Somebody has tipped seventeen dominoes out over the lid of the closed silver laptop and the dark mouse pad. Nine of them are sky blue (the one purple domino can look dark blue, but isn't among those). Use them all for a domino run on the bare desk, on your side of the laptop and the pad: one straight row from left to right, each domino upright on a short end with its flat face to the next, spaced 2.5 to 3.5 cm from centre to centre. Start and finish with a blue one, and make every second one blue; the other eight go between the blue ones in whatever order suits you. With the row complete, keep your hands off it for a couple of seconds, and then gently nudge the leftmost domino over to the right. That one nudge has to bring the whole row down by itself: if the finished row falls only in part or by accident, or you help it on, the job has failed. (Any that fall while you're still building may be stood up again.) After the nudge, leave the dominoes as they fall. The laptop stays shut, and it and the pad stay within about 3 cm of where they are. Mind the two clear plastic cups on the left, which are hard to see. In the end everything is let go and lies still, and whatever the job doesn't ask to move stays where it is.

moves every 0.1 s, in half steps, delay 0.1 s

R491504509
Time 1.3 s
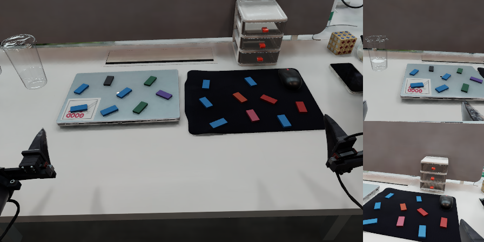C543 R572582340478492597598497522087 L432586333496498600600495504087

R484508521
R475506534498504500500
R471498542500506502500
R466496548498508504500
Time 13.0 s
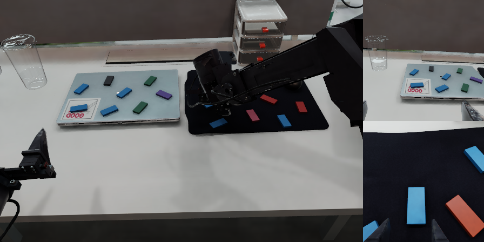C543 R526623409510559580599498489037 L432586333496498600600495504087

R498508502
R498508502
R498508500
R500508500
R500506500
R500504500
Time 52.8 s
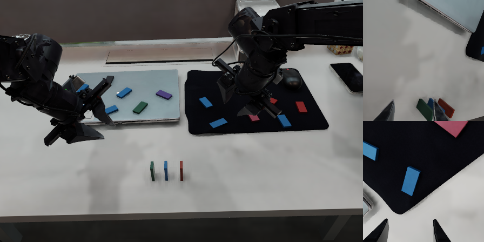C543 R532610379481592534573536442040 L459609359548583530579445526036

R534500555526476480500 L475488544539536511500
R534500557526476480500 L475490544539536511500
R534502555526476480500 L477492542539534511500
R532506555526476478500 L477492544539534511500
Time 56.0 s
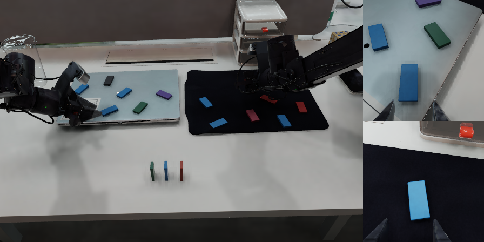C543 R553625423484561578598501519040 L446620387566560545558498418036

R502492504 L500492506506502500500
R502492504 L502492506
R502492504 L500492506
R502492504 L500492506
R502492504 L500492506
R502494504 L500494506
R500496502 L500492506
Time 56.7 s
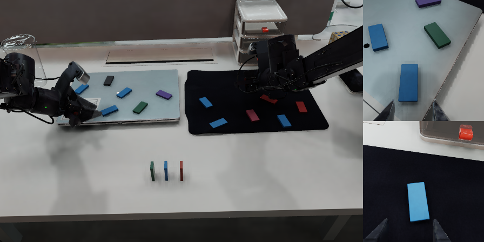C543 R553624423484560578598500520040 L446620387566560545558498418036

L500492506
L500492506
L500492506
L500492506
L500494506
L500494504
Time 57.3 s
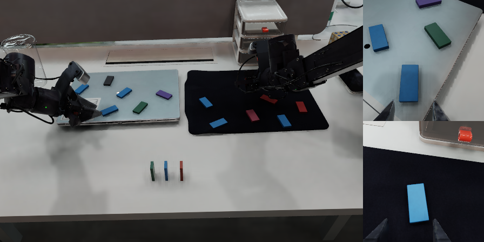C543 R553624424484560578598500520040 L446620387566559546558499418036

L500496504
L500496502
L500496502
L502496502
L502496502
L502496502
L500496502
L500496502
R499508510 L507506509
R497516518500498498500 L513514515
R496526524 L517524517
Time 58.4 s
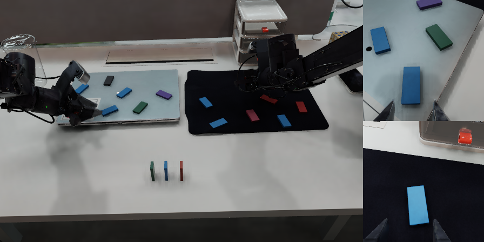C543 R552625426484559579598500520040 L447622389567559546557500418036

R496532524 L517526519
R498528522 L513522519
R501522518 L509518517
R501514512 L503512510
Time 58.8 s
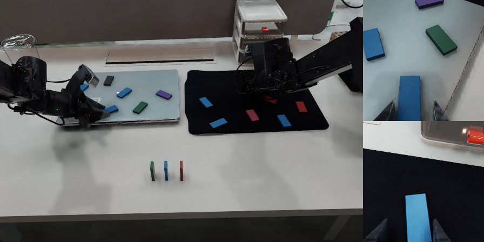C543 R551629429484560578598500521040 L450625391567558546556500417036

R501510508 L499510508
R502508504500500500460 L498508504498498500464
R504506502500500500460 L498508502498498500464
R504506500498500500474 L498508500498498502478
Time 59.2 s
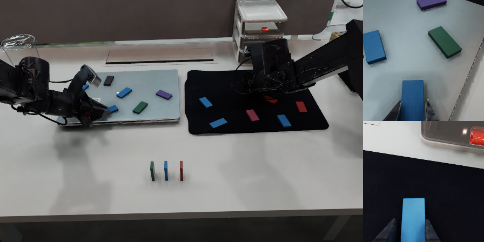C543 R551630430483559579598500521020 L451625392567558546556500417020

R504506500498500500481 L498508500498500502481
R504508500498500500481 L498508500498500502481
R504508500498500500481 L498508500498498502481
R504498496 L496502498496498500490
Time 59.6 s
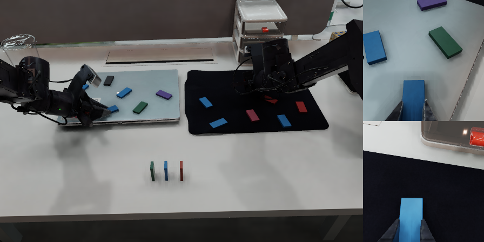C543 R551630430483559579598500521020 L451625392567558546556500417020

R502490494496502502490 L494494498
R501478484492506505490 L495486492488490499490
R500466476489510509490 L495476490484484497490
R494462467483516513490 L495470488476476494490
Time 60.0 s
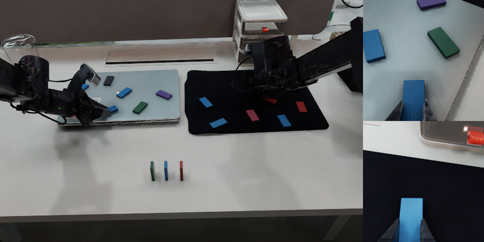C543 R551626428483561577598503520020 L450623391566559546560496420020

R491470459477522516490 L495472486471470492490
R489476453473526518490 L497474480467468489490
R490476451475526518490 L500474476465466489490
R490478449475526518490 L502478472465466491490
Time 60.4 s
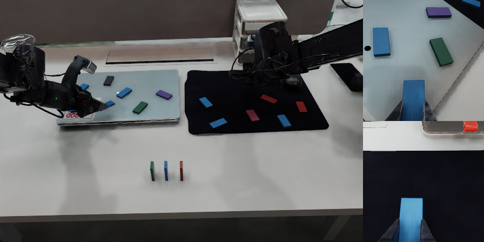C543 R548619419486571569599516504020 L450616387561564546573476436020

R490480447475526518490 L502480470465466491490
R488484445475526518490 L502484468465466491490
R486486445475526518490 L502486468465464489490
R486488445473528518490 L507488466467464489490
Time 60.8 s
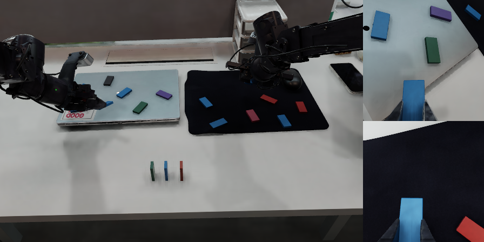C543 R545616411486578561596525489020 L452613382557570544581462456020

R486488445473528518490 L507490466467466491490
R486490443475526516490 L507492466465466491490
R486492441475526516490 L507494464465466491490
R482492441475526518490 L507496462465464491490
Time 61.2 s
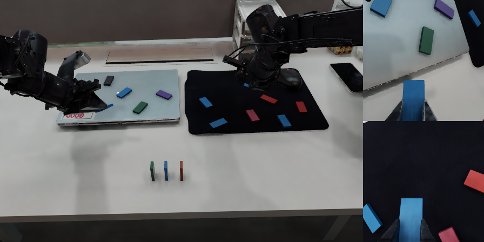C543 R540613400486586550589533468020 L454610375552575539585449485020

R482494441473526518490 L509496463467464491490
R480494442473526518490 L509498463467466491490
R482496441473526518490 L509500465467466491490
R482498441473526518490 L509502463465466491490
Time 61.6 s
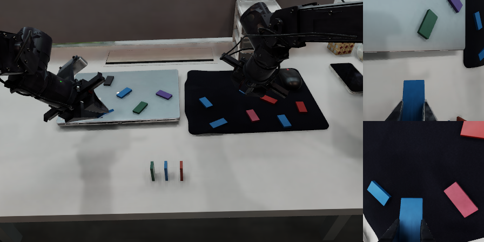C543 R536611390482590539579537450020 L457609369550580534582444512020

R480498440473526518490 L511502463465464491490
R481502438473524518490 L511504463464464493490
R481502436473524518490 L511506463466466493490
R481504438473526516490 L511508463467466491490
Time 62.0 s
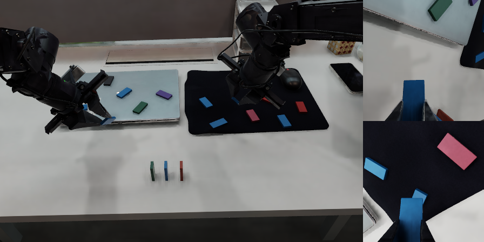C543 R531611380476593529566537435020 L460609362549583527573444539020

R481504438473526516490 L511508463465466491490
R481506438471526516490 L513508465464464493490
R480506440471524516490 L513510465464464493490
R478508440473524516490 L513512465466466493490
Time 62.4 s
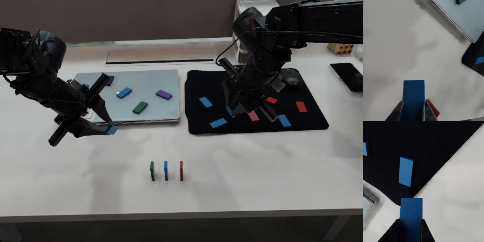C543 R527611371470593520553534422020 L463610357549585520561450561020

R478508440473526516490 L513514465466466493490
R476508442473526518490 L515514465467466491490
R474508446473526518490 L514516467465466491490
R474510446473524518490 L516516469465466491490
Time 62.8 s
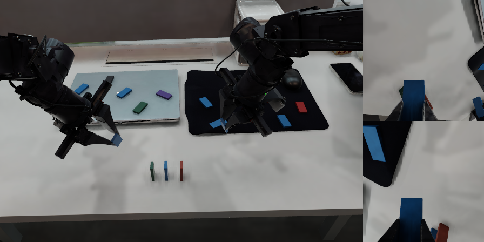C543 R522612359461592510535525410020 L467612351551585513542462582020

R474512448473524516490 L518518469465466491490
R474514448473526516490 L518524469465466491490
R472516450475526518490 L518526473465466491490
R471518456475524516490 L518526479467466491490
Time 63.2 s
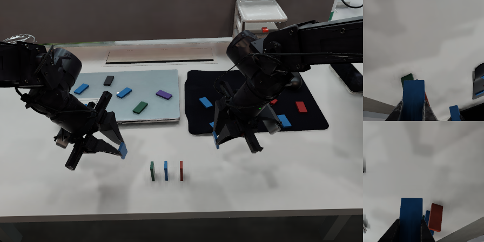C543 R517614351453588504522515404020 L470615346554584506525477594020

R473520462477522516490 L517524483469470492490
R484514475483514509490 L511518489480480497490
R487512481485512507490 L509516493484484497490
R487514483487512507490 L507516492484484497490
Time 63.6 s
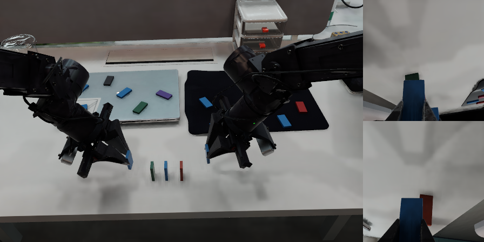C543 R513616347447585501511508401020 L473618345556583503511488599020

R489516481488510505490 L505516492484486497490
R489514485490508505490 L504516494486488499490
R491514489490508505490 L504514494488490499490
R493516487490506503490 L504514494490492499490
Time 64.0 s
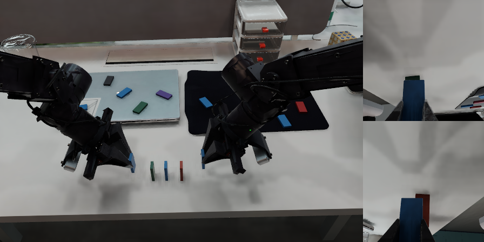C543 R510619345443582500505503400020 L474620344558581501504496600020

R495514490492504501490 L502512494492494499490
R497516490492504499490 L502510496492494499490
R495518492492504501490 L504512496492494499490
R497518492492504499490 L502510494492496499490
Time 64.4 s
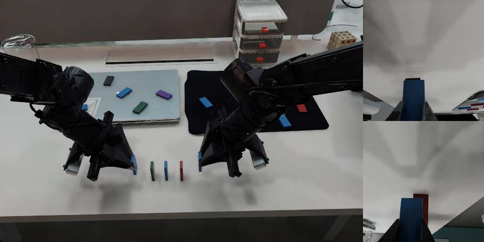C543 R509620344441581499503501400020 L475622344559581501501498600020

R499514492492502499490 L500508494494496500490
R501512492494502500490 L498508494494496502490
R503510492494502500490 L498506496
R502508494494502498490 L498506496
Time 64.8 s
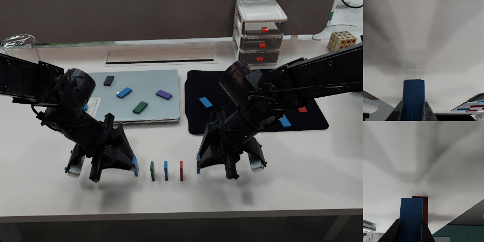C543 R509621344441581499502501400020 L475622344559581500500500600020

R502508494494500498490 L498506496
R503508492494500498490 L498506498
R505508492494500498490 L498506498
R505508492494500498490 L496504496
R505508492494500498490 L496504498
